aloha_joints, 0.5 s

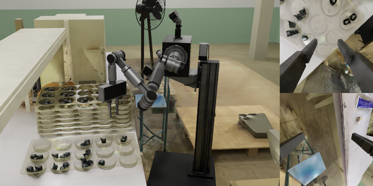R joints 95 -40 -98 -129 36 87 -55, 394 -408 58, 55 -1 -84, 84 -2 55, 92. L joints -109 -28 76 -114 -76 130 14, 372 635 243, 0 -1 -100, -56 -83 1, 41. Torso joints 652. Base. Head 0 36. Camera -45 2110 921, 17 -92 -34, -98 -18 0
[-1.897, -0.480, 1.326, -1.983, -1.320, 2.276, 0.253, 0.44, 1.665, -0.706, -1.715, -2.259, 0.633, 1.513, -0.958, 1.00, 0.652, 0.000, 0.000, 0.000, 0.000, 0.620]

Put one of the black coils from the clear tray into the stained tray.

[-1.897, -0.480, 1.326, -1.983, -1.320, 2.276, 0.252, 0.43, 1.665, -0.706, -1.715, -2.259, 0.633, 1.513, -0.958, 1.00, 0.652, 0.014, -0.020, -0.026, 0.000, 0.620]
